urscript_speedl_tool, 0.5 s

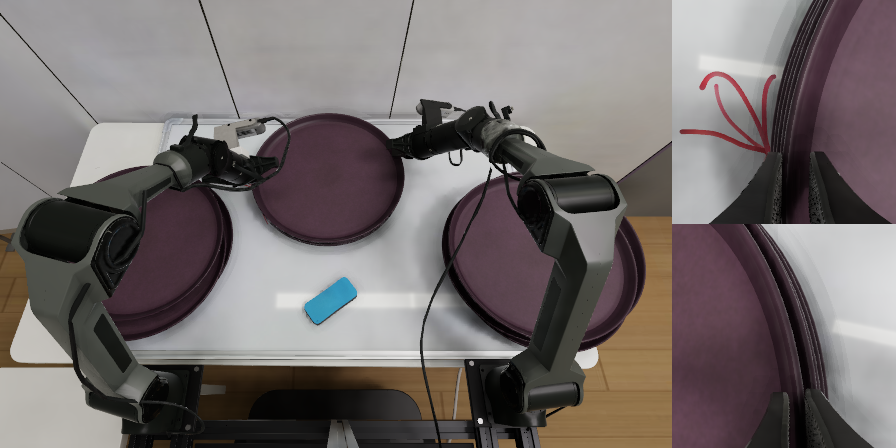R 147 696 512, -49 79 37, 87 42 27, 7. L -189 697 443, 13 91 38, 97 -20 13, 10. Camera 761, 0 91 42, 100 0 0

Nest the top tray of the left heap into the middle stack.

speedl(in_tool([0.000, 0.001, -0.001, 0.00, 0.00, 0.00]), a=5) # right
rq_move(255) # right
speedl(in_tool([-0.002, 0.000, 0.002, 0.00, 0.00, -0.01]), a=5) # left
rq_move(255) # left
